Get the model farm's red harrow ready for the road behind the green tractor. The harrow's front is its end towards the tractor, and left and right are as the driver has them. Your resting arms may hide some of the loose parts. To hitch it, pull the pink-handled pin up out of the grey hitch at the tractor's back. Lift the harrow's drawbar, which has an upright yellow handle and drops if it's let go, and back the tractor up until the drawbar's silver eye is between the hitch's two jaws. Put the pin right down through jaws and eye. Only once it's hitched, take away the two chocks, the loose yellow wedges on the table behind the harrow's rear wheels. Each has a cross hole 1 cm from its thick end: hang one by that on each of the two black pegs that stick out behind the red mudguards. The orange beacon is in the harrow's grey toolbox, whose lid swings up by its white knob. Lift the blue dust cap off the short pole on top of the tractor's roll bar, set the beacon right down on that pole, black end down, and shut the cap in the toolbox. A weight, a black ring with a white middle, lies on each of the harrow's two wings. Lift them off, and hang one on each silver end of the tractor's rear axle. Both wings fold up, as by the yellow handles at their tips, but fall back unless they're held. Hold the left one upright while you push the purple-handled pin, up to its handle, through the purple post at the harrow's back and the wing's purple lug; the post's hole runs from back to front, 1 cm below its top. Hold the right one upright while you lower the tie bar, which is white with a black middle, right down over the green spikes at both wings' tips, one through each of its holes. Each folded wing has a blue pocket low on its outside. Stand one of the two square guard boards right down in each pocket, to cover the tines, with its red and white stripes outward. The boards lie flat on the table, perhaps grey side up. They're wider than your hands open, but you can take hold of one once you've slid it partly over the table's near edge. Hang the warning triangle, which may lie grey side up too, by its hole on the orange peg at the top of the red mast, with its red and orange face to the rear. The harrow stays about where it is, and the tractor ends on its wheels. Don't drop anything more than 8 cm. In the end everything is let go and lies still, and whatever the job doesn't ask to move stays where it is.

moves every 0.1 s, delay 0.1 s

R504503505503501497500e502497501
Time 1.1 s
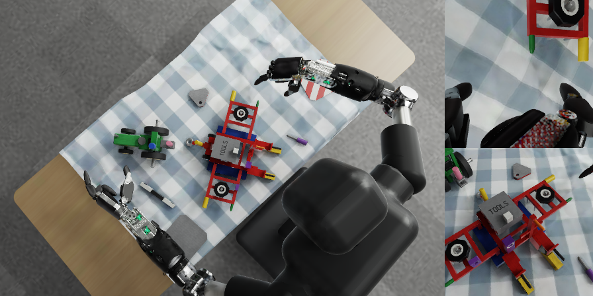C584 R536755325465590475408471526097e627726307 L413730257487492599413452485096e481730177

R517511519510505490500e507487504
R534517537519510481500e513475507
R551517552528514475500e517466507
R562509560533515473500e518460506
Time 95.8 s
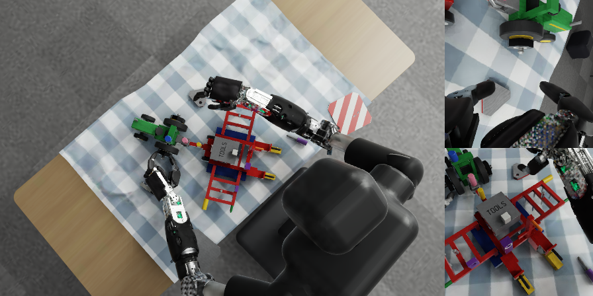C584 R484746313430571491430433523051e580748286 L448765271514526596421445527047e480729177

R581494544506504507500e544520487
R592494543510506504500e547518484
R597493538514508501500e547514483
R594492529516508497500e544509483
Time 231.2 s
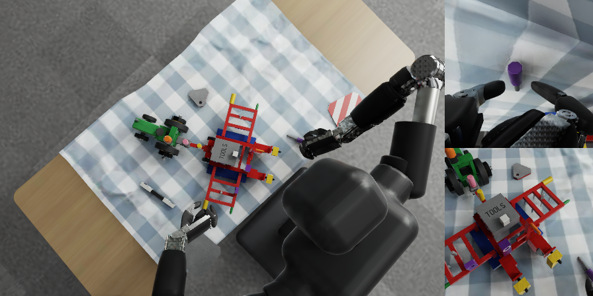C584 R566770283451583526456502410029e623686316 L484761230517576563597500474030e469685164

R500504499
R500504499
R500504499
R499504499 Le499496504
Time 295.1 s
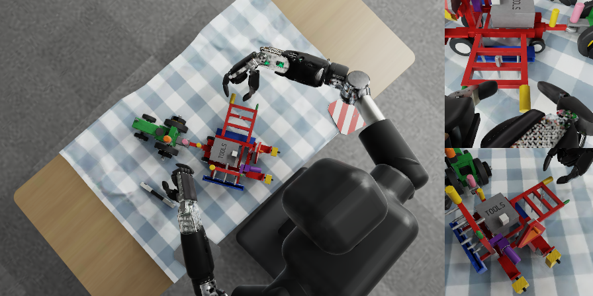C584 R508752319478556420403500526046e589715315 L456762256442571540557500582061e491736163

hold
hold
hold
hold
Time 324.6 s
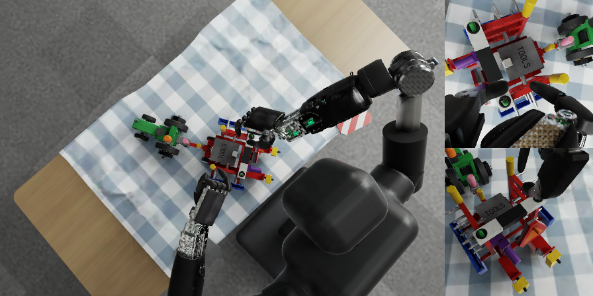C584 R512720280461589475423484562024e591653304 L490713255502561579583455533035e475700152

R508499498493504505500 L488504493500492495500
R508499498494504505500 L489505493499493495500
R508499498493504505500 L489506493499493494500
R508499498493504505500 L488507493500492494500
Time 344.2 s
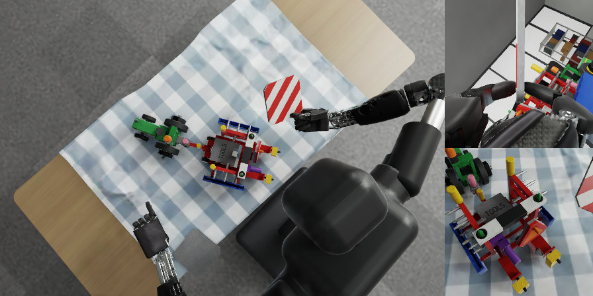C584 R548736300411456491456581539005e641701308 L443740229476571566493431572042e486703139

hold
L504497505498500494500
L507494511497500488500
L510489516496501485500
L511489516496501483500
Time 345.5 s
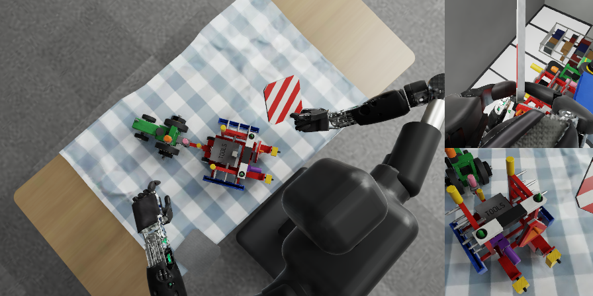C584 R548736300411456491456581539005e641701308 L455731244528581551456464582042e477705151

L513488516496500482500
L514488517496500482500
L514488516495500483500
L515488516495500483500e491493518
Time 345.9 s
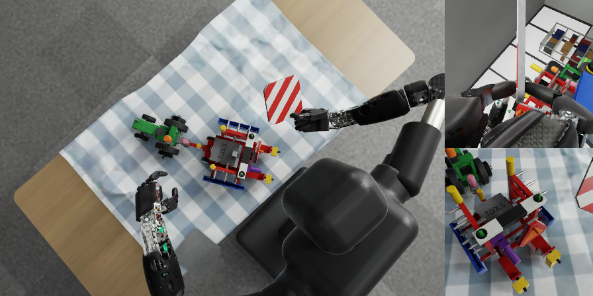C584 R548736300411456491456581539005e641701308 L461727250549574546448483584042e474707158

L516487515495500482500e491489517
L515487514495500483500
L516487514495500484500
L518488514494500483500
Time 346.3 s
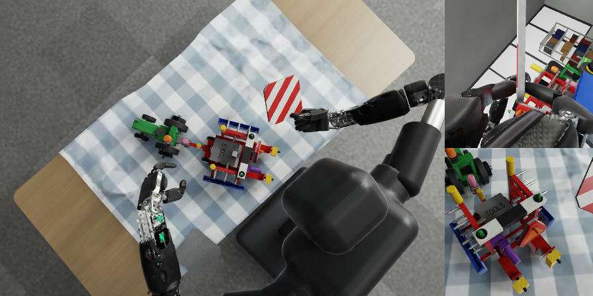C584 R548736300411456491456581539005e641701308 L468722256567562541446504584042e471705165

L520487513493500483500e493489516
L521486512493500483500e493486515
L520485510492500485496
L523485510492500484500
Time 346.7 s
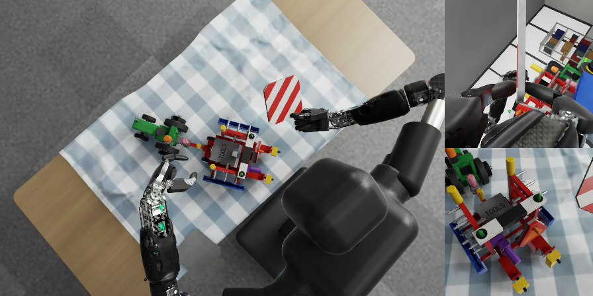C584 R548736300411456491456581539005e641701308 L476717260581547535449527582042e469703172

L529486511491500484500
L531487512490499485500e496487515
L533490515490499487500e493464515
L530493516489497491500
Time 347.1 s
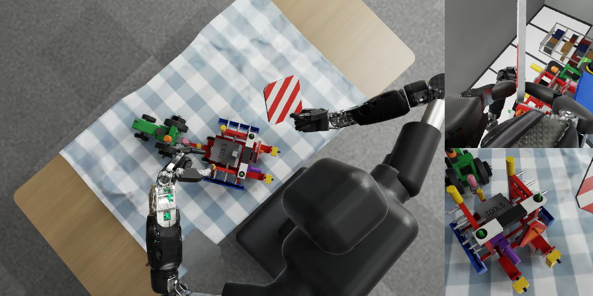C584 R548736300411456491456581539005e641701308 L488712265590530531457550575042e468700178

L522494513492497495500
L523497515493497496500
L527500519491496496500
L530501521491496496500
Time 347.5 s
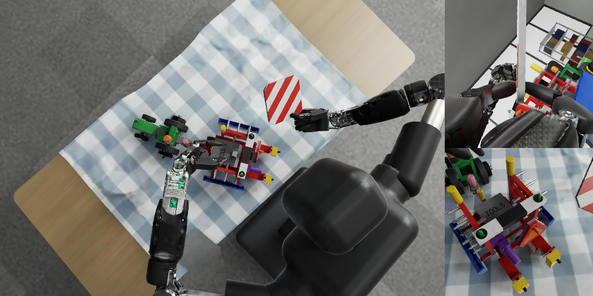C584 R548736300411456491456581539005e641701308 L499711272591524533459564565042e466688185

L518499513495498498500
L518502513495498499500e503489518
L523504519493495499500e505489525
L528504521493495499500
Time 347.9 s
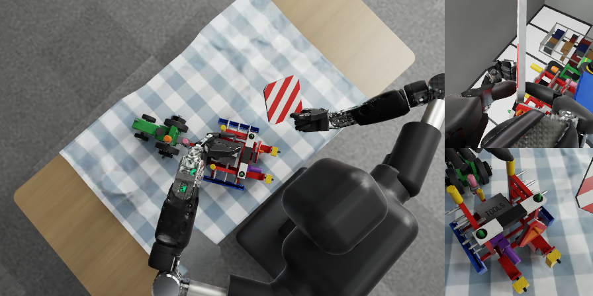C584 R548736300411456491456581539005e641701308 L507712278590524536458572555042e467683194

L519503515495497499500
L515504512496498500496
L514504512495497500500e508484519
L515503511496498500500e509480519
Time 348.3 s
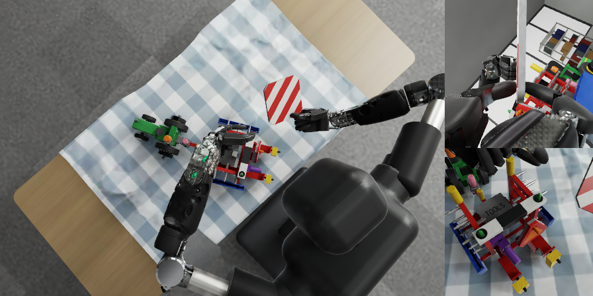C584 R548736300411456491456581539005e641701308 L515714285588526540456577547040e469681202

L510501510498498502500
L509502508498498501500
L507502506
L506502505499499500500e507486510
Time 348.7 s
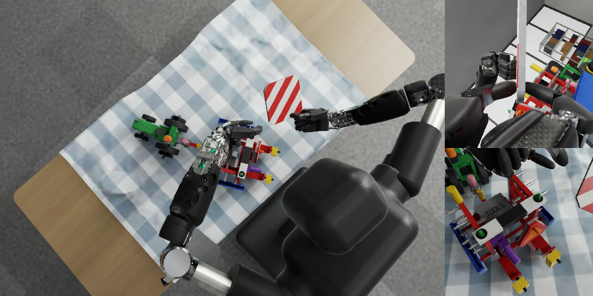C584 R548736300411456491456581539005e641701308 L519715288587528541454578542039e472676208

L505502505498499500500e508483509
L505500505
L505500505499499500500
L504501504
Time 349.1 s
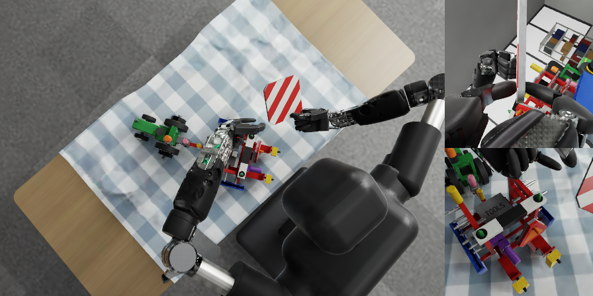C584 R548736300411456491456581539005e641701308 L521716290586529542454579540039e474672211

L503501502
Le503493503
Le503493502
hold
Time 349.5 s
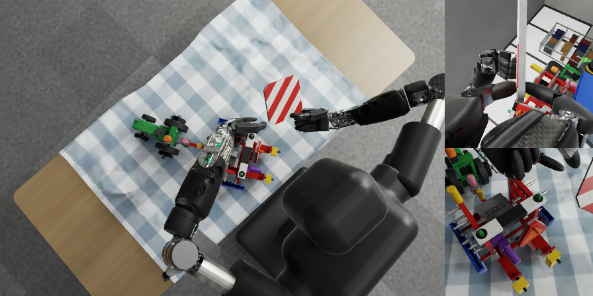C584 R548736300411456491456581539005e641701308 L522716291586529542454580539039e475672212

hold
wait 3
L504506513499500500492
L509512525499500500492
L509511521
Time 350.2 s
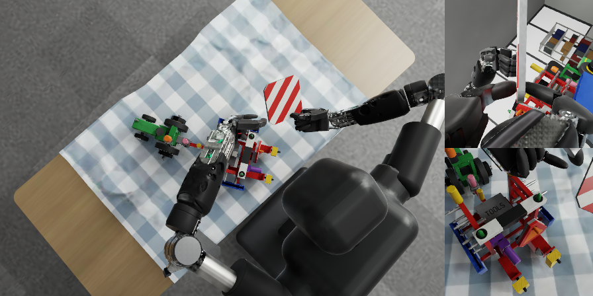C584 R548736300411456491456581539005e641701308 L523717295586529542454580539033e477672215

L508510517499500500494
L508510516499500500493
L509510514
L506508512
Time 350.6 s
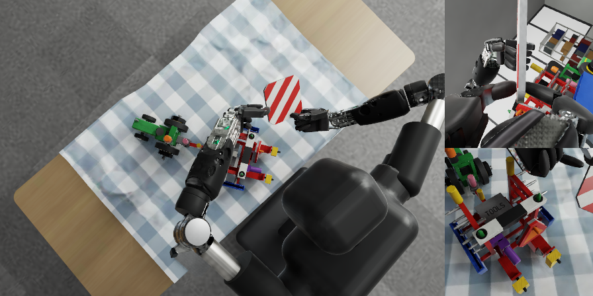C584 R548736300411456491456581539005e641701308 L527721302586529542454580538024e481675223

L504506509e508499510
L505504506e507497507
L506501504
L506502503
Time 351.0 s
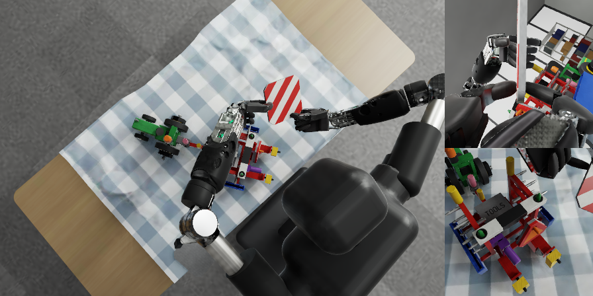C584 R548736300411456491456581539005e641701308 L529723305586529542454580538024e484676227

L505502503
L505501504
L504501504
L504501503
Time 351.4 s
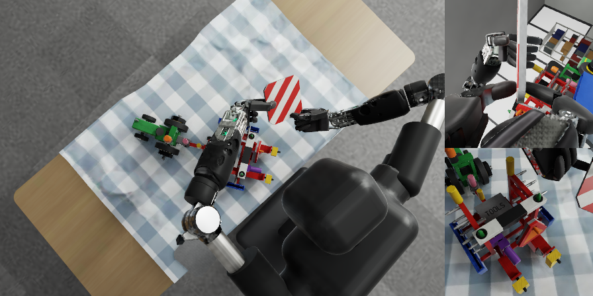C584 R548736300411456491456581539005e641701308 L531724307586530541454580538024e486676229

L502500501500499500479
L500500500500499500479
hold
hold
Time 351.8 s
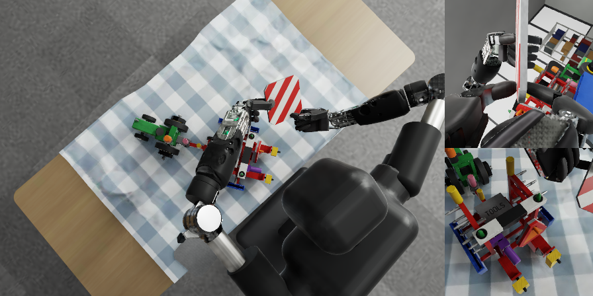C584 R548736300411456491456581539005e641701308 L532724307586530542454580537005e486677229

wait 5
R500500500500500500527
R500500500500500500527
R500500500500500500516
R500500500500500500505
hold
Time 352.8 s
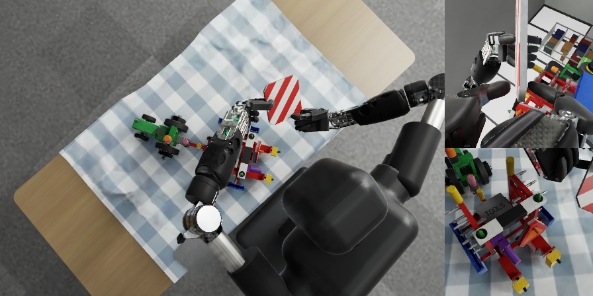C584 R548736300411456491456581539019e641701308 L532724307586530542454580537005e486677229

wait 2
R500501494
R500502488
R500502486
R503504488503500500505
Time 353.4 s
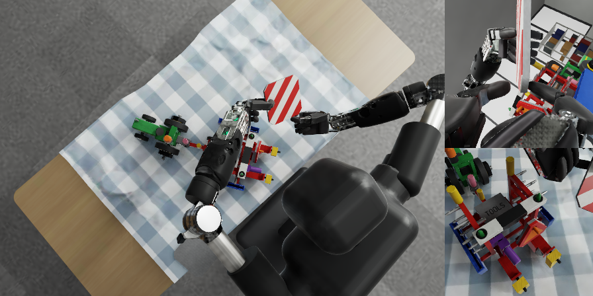C584 R548737297411456491456581539019e641702307 L532724307586530542454580537005e486677229

R507506490506499500505
R509508490506499500505
R506505494504500500500
R507505500505500500506
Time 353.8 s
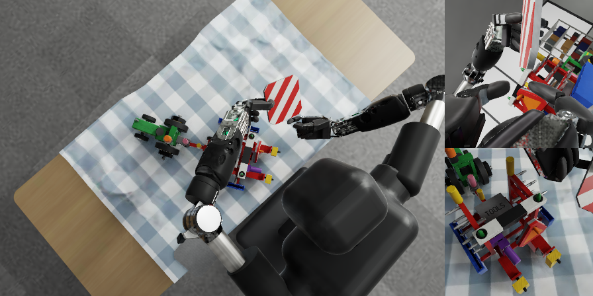C584 R550739293411457487456578545021e641703307 L532724307586530542454580537005e486677229

R510506503508499500506
R512507505510499499505
R513507506510499499500
R509505504506500500500
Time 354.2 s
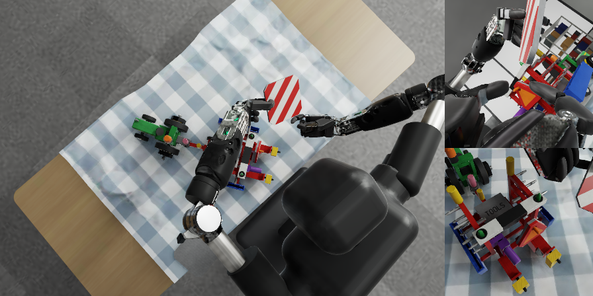C584 R554742294411459482455572553023e642701307 L532724307586530542454580537005e486677229

R508504505507500500505
R509504507511499499505
R511506509512499498505
R508505506508499499500
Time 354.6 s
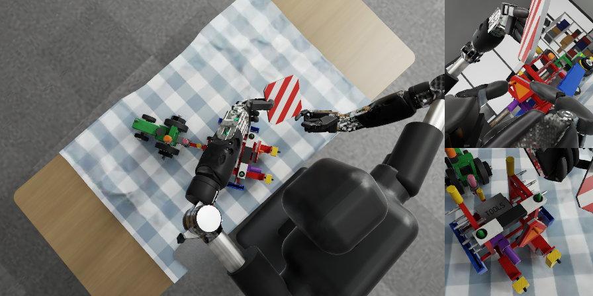C584 R558744297411462476456565561024e642699307 L532724307586530542454580537005e486677229

R506503508510499499505
R506502511515499498505
R504502511513499498500
R502501511513499498505
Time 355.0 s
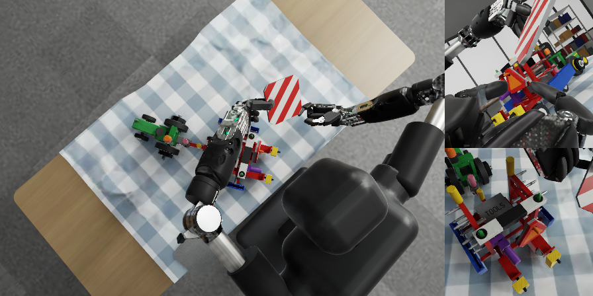C584 R560745300410468469456555571025e642696307 L532724307586530542454580537005e486677229

R502501513516499498505
R502500511512500498505
R500499512512500498505
R499499514515499498505
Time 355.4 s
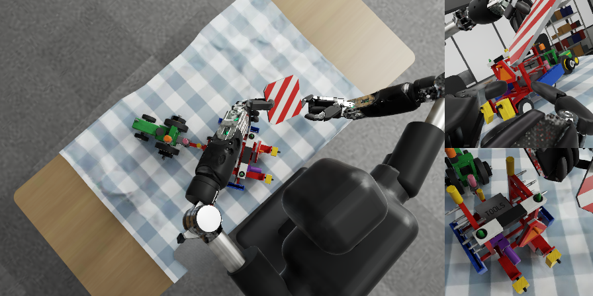C584 R561746305410477463457543579027e642694307 L532724307586530542454580537005e486677229

R499499512513499498500
R498498511512500498505
R497497513514500498505
R497497513513499498500
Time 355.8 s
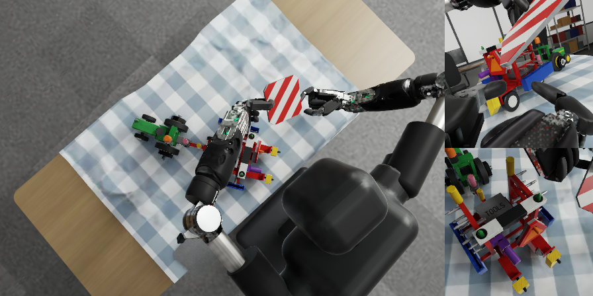C584 R560746309410488459457528586029e641693308 L532724307586530542454580537005e486677229

R497497513513499498505
R496497514514499498505
R496497512513500498500
R496496512513500497500
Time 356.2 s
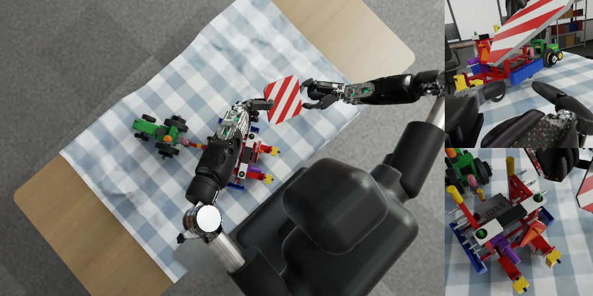C584 R559745315410499457457513589030e641691308 L532724307586530542454580537005e486677229

R496496513514499497500
R496496513513499498500
R495497513513500498505
R495496514515500497505
